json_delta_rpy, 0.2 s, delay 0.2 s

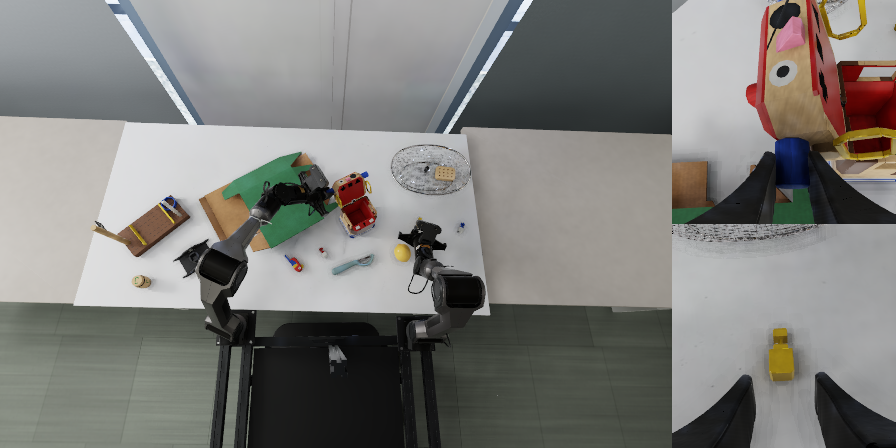R 350 -329 43, 74 -16 -65, -22 -98 -1, 35. L 431 15 164, 38 -63 -68, -86 -51 -1, 20. Camera 0 0 1108, 32 -2 -95, 3 -100 3

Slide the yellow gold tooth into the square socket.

{"right": {"position": {"x": 8.8, "y": -3.4, "z": -9.7}, "rotation": {"roll": -0.6, "pitch": -0.5, "yaw": 0.0}, "grip": 0.37}, "left": {"grip": 0.00}}
